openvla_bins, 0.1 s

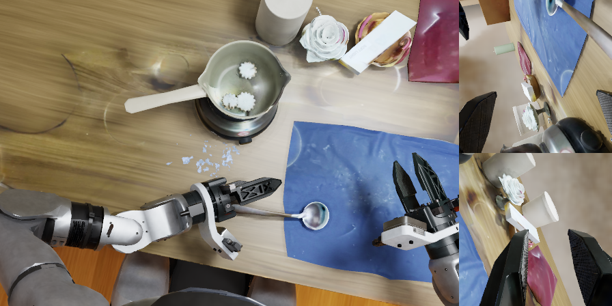R 250 17 742, -35 -92 20, 48 -35 -80, 30. L 51 53 815, 88 -26 40, -39 9 92, 81. Camera 870, 5 -13 -99

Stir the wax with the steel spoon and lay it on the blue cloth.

128 128 128 128 128 128 94 127 125 129 115 127 121 254
